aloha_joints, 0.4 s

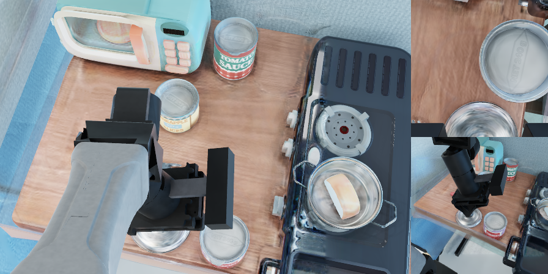R joints 10 90 51 -51 20 90, 245 26 28, 4 -33 -94, -99 -17 1, 22. Camera 88 -78 747, 37 8 -92, 21 -98 0
[0.169, 1.579, 0.885, -0.887, 0.346, 1.571, 0.29]

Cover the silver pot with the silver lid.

[0.172, 1.547, 0.927, -0.972, 0.349, 1.574, 0.00]
